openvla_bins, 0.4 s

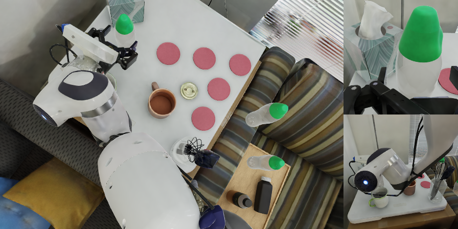R -147 -241 736, 39 -72 57, 86 50 4, 87. Camera 852, 14 -17 -97

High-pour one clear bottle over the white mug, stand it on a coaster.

131 123 133 128 128 128 255
